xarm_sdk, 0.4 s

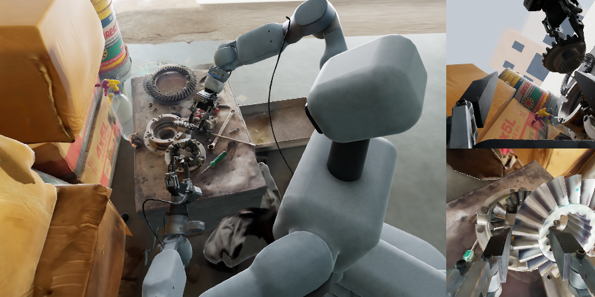R 521 -177 171, 8 77 -63, 98 4 18, 37. L 465 -4 202, 47 -83 29, -27 -45 -85, 76. Camera 61 430 1016, 29 -54 -79, -88 -48 0
right.set_servo_cartesian([521.2, -177.1, 170.5, 163.9, -48.7, 104.8])
right.set_gripper_position(310)
left.set_servo_cartesian([465.3, -4.2, 201.8, -71.3, -25.6, -158.9])
left.set_gripper_position(637)

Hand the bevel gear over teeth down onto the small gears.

right.set_servo_cartesian([469.1, -86.7, 225.7, 171.0, -64.0, 98.2])
right.set_gripper_position(0)
left.set_servo_cartesian([465.3, -4.3, 201.8, -71.4, -25.7, -158.9])
left.set_gripper_position(636)
